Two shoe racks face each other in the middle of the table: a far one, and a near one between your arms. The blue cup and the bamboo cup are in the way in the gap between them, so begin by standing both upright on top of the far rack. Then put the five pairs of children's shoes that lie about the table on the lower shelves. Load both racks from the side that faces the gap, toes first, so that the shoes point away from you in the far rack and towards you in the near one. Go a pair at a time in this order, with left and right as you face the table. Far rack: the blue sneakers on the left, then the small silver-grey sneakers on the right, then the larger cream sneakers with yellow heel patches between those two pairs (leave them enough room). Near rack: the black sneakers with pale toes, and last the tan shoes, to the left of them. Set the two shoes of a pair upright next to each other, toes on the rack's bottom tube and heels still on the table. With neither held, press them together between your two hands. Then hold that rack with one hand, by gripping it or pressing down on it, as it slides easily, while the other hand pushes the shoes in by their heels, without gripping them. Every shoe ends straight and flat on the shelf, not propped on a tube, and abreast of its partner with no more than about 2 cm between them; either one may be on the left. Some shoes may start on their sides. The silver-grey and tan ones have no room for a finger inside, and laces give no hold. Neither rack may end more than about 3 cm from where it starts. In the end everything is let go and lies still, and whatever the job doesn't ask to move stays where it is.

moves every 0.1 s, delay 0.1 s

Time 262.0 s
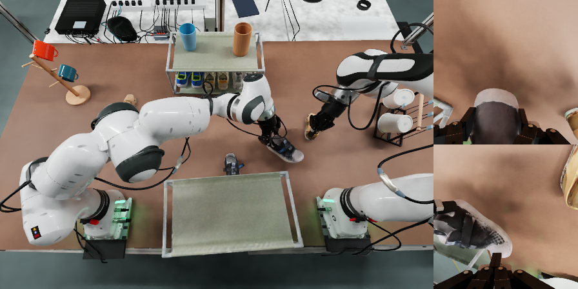C570 R598695334462579451591542496000e633563276 L564712333539587469563500578058e441615296

hold
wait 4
R501497500 L496498500500501500490
R502494500 L492497501499503499490
R501497500 L480496503499507498490
R500500499 L468496506499511496490
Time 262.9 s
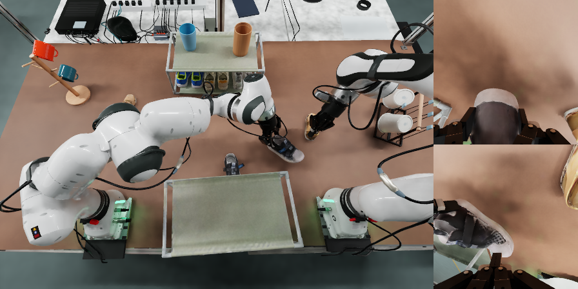C570 R598695334462579451591542496000e633563276 L564712334539587469563500578058e441615297

L448498506498518494490
L433498503496524493490
L423498492495532492490
L421499481495537492490
L437501465496541494490
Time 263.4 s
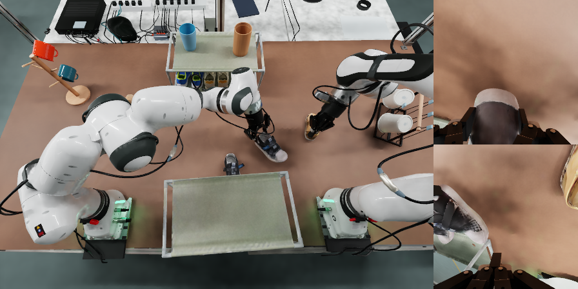C570 R598695334462579451591542496000e633563276 L545716339533584458583496556058e436612302

L453505453497543497490
L476508446498540500490
L494510446499537501490
L505513459499530501490
L510516471498525500490
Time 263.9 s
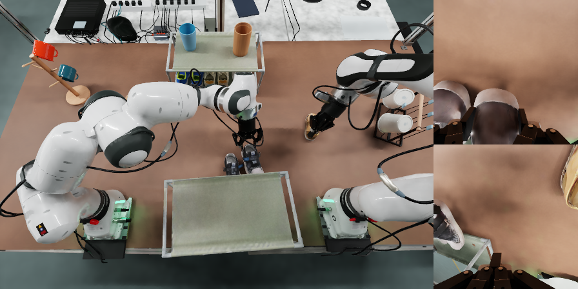C570 R598695334462579451591542496000e633563276 L535719323511583445599497517058e435611304

L508520484498516499490
L504522493498510498490
L500519498498507498490
L497513498498506498490
L497505498499505498490
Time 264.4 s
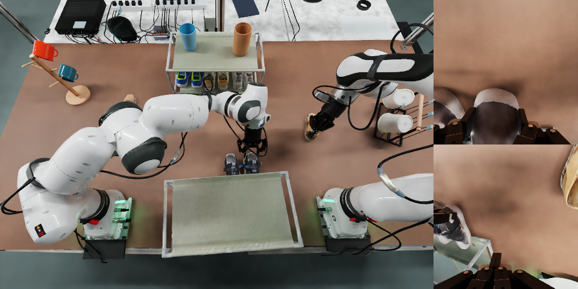C570 R598695334462579451591542496000e633563276 L538727317503583444600499503057e440622303

L496502498499505498490
L496502498499505498490
L496502498499504499490
L496502498499504499490
L496502498499504499490
L496502498499504499490
L496502498499503499490
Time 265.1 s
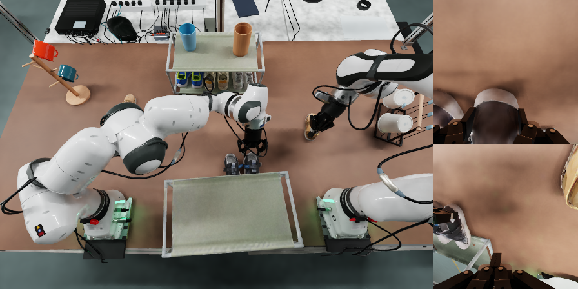C570 R598695334462579451591542496000e633563276 L538727317502583444600498500057e440623303

L497502499
L498502499
L498502500
L498502500
L498502500
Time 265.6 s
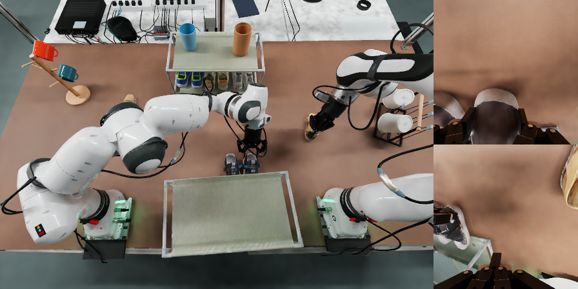C570 R598695334462579451591542496000e633563276 L537727317502582443600497499057e440623303

L499502500
L499502500
L499502500
L499502500
L499502500
L499502500
L499502500500500500518
L499502500500500500518
L499502500500500500518
L500501500500500500514
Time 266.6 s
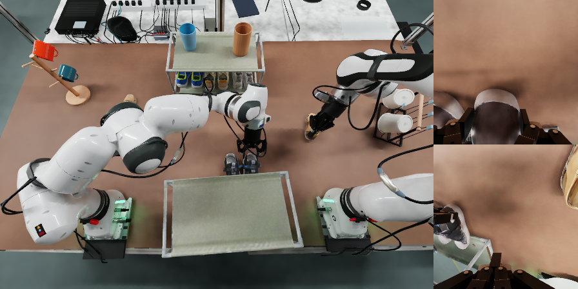C570 R598695334462579451591542496000e633563276 L537728317501582443600497499067e440623303

L502495501
L504490502
L505489502
L504490502
L502492501
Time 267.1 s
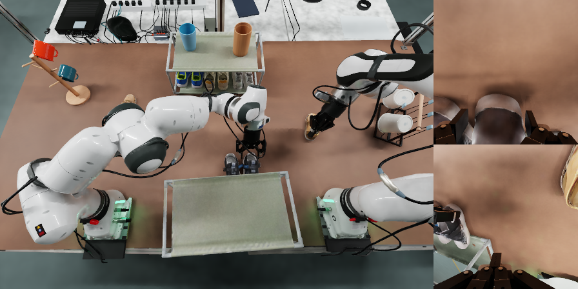C570 R598695334462579452591542496000e633563276 L537729317501582443600498498075e440624303

L501495500
L500498499
L499497500
L498494502
R498498498 L498485509
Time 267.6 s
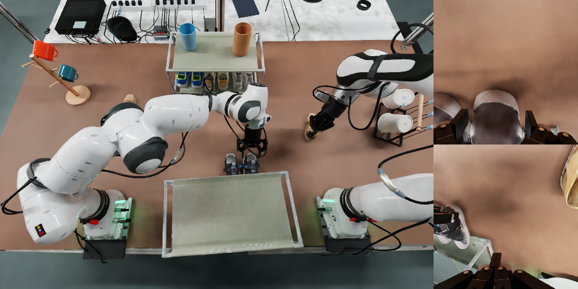C570 R598695334462579452591542496000e633563276 L538727317502582443600496498075e440623304

R495497495 L498476515
R487502485 L497470517
R479508476 L496468517
R466519465 L491468510500497503500
R456527458500501499500 L487469503500495504500
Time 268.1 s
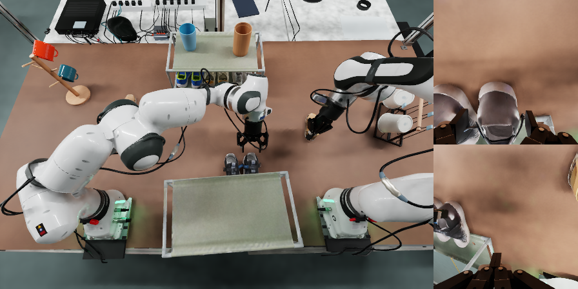C570 R595696330462579451591542498000e633563274 L537718322503582443600495499075e438620305

R448534453 L478468493500489506500
R444538451 L469466485500485507500
R441541452499502498500 L460467477500480508460
R440543454498502499500 L454468471500476507460
R441545459497502499500 L447476465501473508460
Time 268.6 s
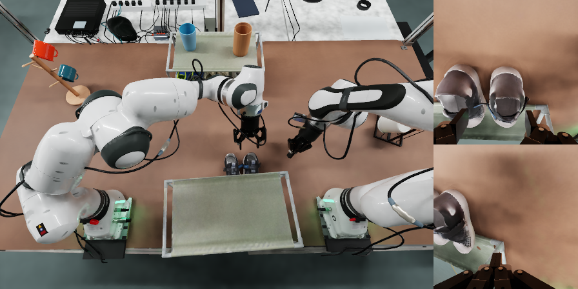C570 R572710310462580453591542499000e627564273 L531706321507583445599500514059e431603301

R441547464496502499500 L442483462501471508460
R448545473496501499500 L440494458501469508460
R454542480496501500500 L439502456502466508465
R463534490496501501500 L439517454502463507475
R470528497496501502500 L440529453502461507491
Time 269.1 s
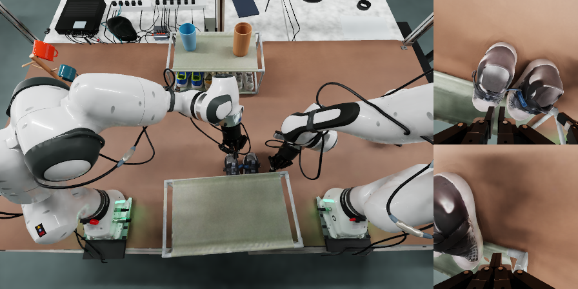C570 R558722298464581453591540498000e618566280 L515703310518585450589507544005e418583291

R478520501497501502500 L448541457502462506500
R484514503497501502500 L457549462502464505500
R487509502497501502500 L475548473501470504500
R488507502498501501500 L489545482500476503500
R489506502 L502533492500484502500
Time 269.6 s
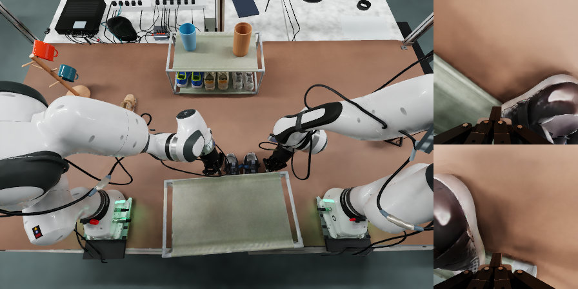C570 R554726297463580452591541498000e613569286 L498721294532588464560510579000e412575281

R489506501 L510526499500490500500
R490507500 L512518502499494500500
R493507499 L513511503499496499500
R496505500 L514506503499497499500
R499503500 L513504503500497498500
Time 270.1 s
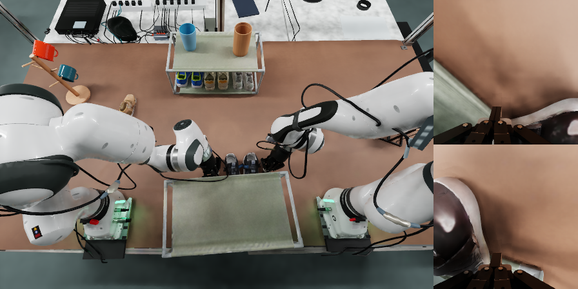C570 R551727298462579451591541496000e611570289 L498727293533588466555511583000e415577282

L512504502500497499500
R501498501 L511504502499497499500
R501497501 L509505501
R501497501 L507505501
R501497500 L504504500
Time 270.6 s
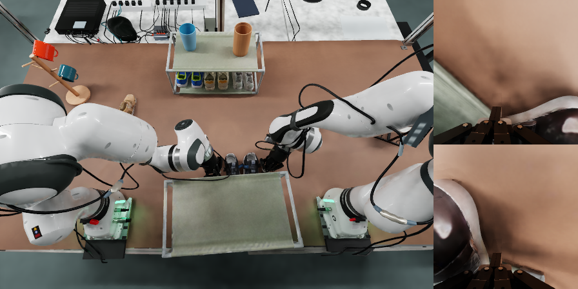C570 R551728298462579451591541496000e610571290 L501727294535588467553511584000e416578282

R501497500 L502502500
R501497500
R501497500 L499498501
R501497500 L498497501
R501497500 L498498501
R501497500 L498498501
R502497499 L498498501
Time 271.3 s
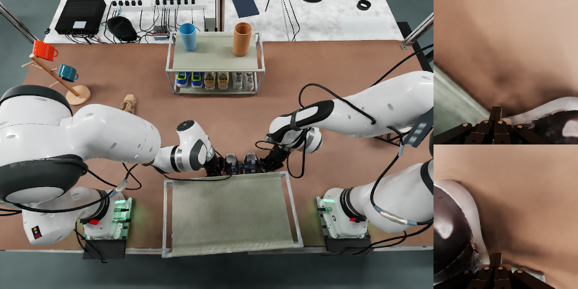C570 R551728298462579451591541496000e611570290 L501728294535588467553511584000e418579282

R502498499 L498497500
R503499498 L498497499
R503500497 L499497499
R503500497 L499497499
R501500498 L499497499
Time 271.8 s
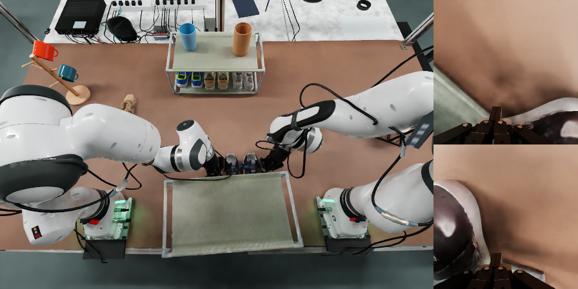C570 R551728298462579452591541497000e611570289 L501728294535588467552511584000e417579282

L499497499
L499497499
L498498499
L498498499
L497499499
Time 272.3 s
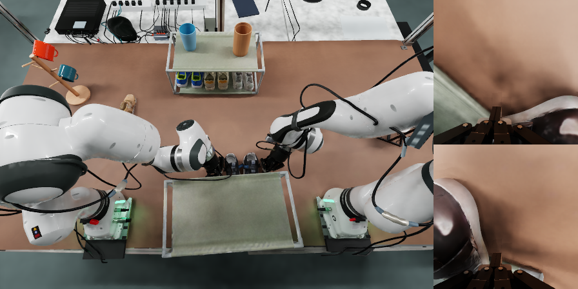C570 R551728298462579452591541497000e611570289 L502728294535588467553511584000e417579282

L497500498
L497500498
L498500498
L499500499
hold
hold
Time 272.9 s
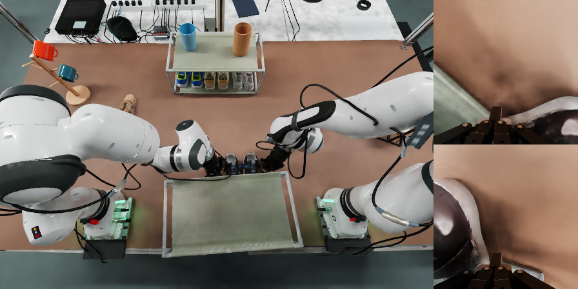C570 R551728297462579452591541497000e611570289 L501728294535588467553511584000e417578282

hold
R498499500 L502500500
R496499500 L503500500
R493499500 L506500501
R490500499 L509500501
R487500499 L513500501
R485500500 L516500502
R484501501 L518501503
R484502501 L518502503
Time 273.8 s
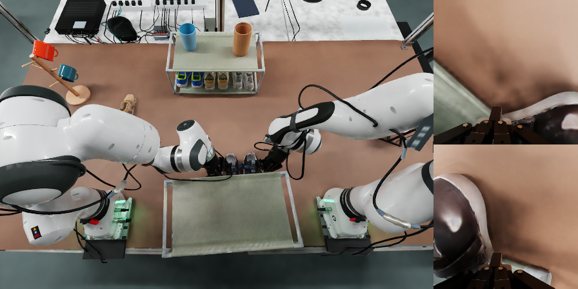C570 R548727296462579451591542497000e610570288 L503727293535587467553510584000e417578282

R487504502 L517504504
R489505502 L515506504
R492506503 L512508504
R493506503 L509509504
R494507504 L509509504
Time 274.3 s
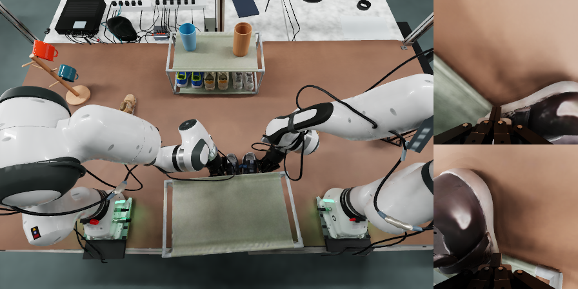C570 R546726296462578451591542497000e610570288 L505725293536587467553510584000e417578281

R494507504 L509509504
R494507504 L509509504
R494507504 L509509503
R494507503 L507506502
R494506501 L506503501
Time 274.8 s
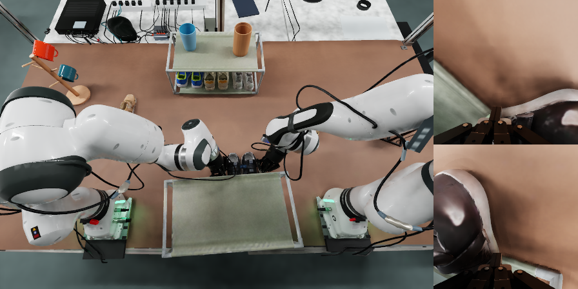C570 R546726297462579452591542497000e610570288 L506728294534588466553512584000e419580282

R494505501 L505498501
R493504501 L505498500
R493503501 L505498500
R493502501 L505498500
R493502501 L505498500
R493502500 L505498500
R493502500 L505498500
R493502500 L505498500
R493502500 L505498500
R493502500 L505498500
R493502500 L505498500
R493502500 L505498500
R493502500 L505498500
R493502500 L505498500
R493502500 L505498500
R493502500 L505498500
R493502500 L505498500
R493502500 L505498500
R493502500 L505498500
R498501501 L500497500
R503501501 L495496499
R511499503 L487493500
R519497506499498501500 L479490500501500498500
R524495514501493504500 L477478508502500497500
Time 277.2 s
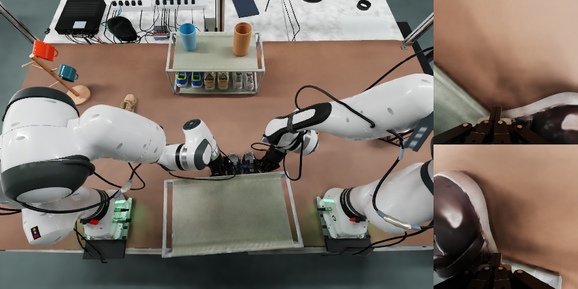C570 R546727297462579452591541496000e610570289 L506728295534588466553512584000e419580283

R528492522503487506500 L475466514502501496500
R531489529507477511516 L478449524503501494500
R532487534509470515516 L479436528503503492500
R531487532511465519515 L484427528504503491500
R530488529511462520500 L488425525504503491500
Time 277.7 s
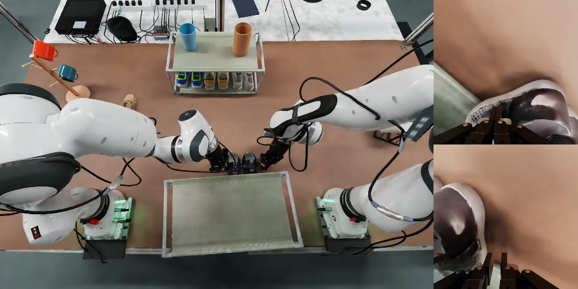C570 R552726306465579450585549519015e612570291 L507718303539587469553506585000e414576281

R527490524511460521500 L493426516504503490500
R524492521511459520500 L498428508505503490500
R520495518510459521500 L504431496505502490500
R517497517509458521500 L509433488506502490500
R514500516508458522500 L514439473507502489500
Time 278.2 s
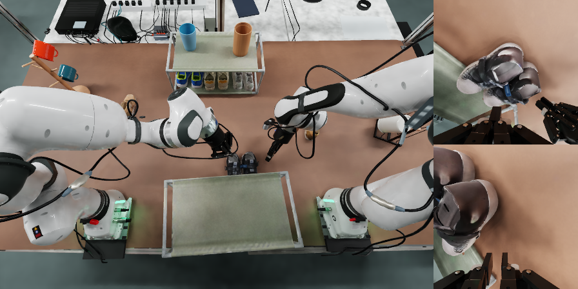C570 R557722316470579446545561565016e615571294 L514689311551582474555492583000e400568276

R513502517507458522500 L517444463508502489500
R510503517506459522500 L518455451509501489500
R508504516505459522500 L517465444508500489500
R505504516505459523500 L512481438507499489500
R502504515504459523500 L506494436507499490500
